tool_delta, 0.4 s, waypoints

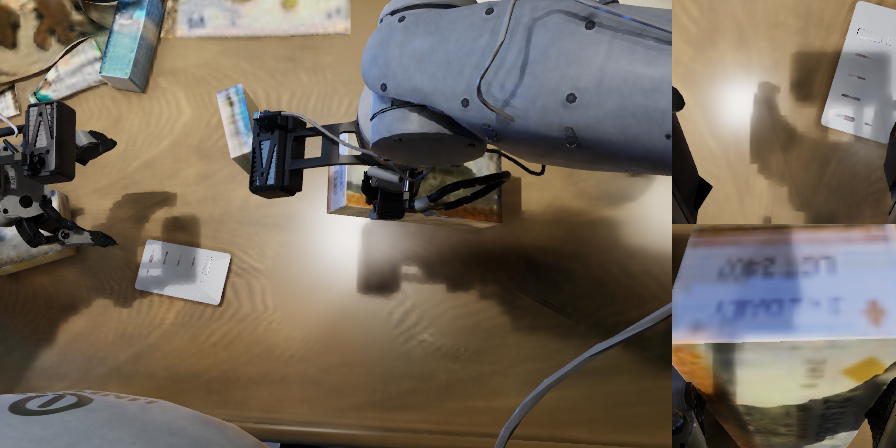R -117 734 200, -30 95 0, 4 1 100, 76. L -402 734 196, 64 77 6, 9 1 -100, 86. Camera 851, -21 96 20, 98 21 0

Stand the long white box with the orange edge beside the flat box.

R566548491507554487494 L492558563489449521496
